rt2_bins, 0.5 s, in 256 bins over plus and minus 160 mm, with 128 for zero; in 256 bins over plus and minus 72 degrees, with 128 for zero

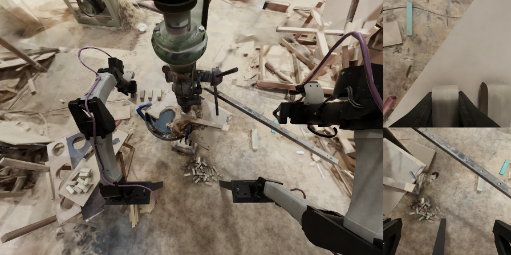R 271 -353 300, 45 1 -89, -1 -100 -1, 90. L 572 359 27, 34 -2 -94, -1 -100 1, 22. Camera 64 3 720, 35 -1 -94, -1 -100 1

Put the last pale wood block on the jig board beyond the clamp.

0 128 128 128 128 128 128 0 128 128 128 128 128 128 255
